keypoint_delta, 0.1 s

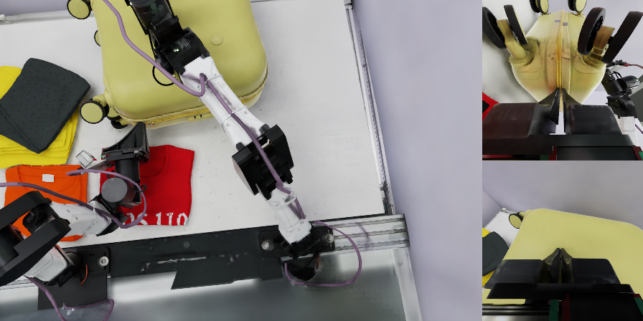R -212 632 492, -41 31 86, 90 0 44, 0. L -262 761 241, -14 3 99, -2 -100 3, 8. Camera 885, 0 98 20, 100 0 0

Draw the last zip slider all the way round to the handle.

R501481496504507500504507499 L497501482495506499493497499
